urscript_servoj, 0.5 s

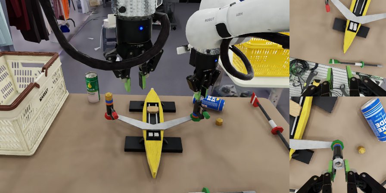R joints 12 10 8 -106 -2 117 -8, 572 -203 150, 0 -1 -100, 51 -86 1, 26. L joints -35 -5 -11 -102 0 98 -68, 371 22 307, 0 0 -100, 40 -92 0, 31. Camera -93 -8 585, 83 1 -56, 2 -100 2
servoj([0.2109, 0.1800, 0.1407, -1.8475, -0.0378, 2.0344, -0.1424]) # right
rq_move(178) # right
servoj([-0.6104, -0.0913, -0.1866, -1.7753, -0.0022, 1.7038, -1.1874]) # left
rq_move(165) # left

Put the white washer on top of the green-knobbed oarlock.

servoj([0.1987, 0.1911, 0.1534, -1.8696, -0.0392, 2.0708, -0.2990]) # right
rq_move(255) # right
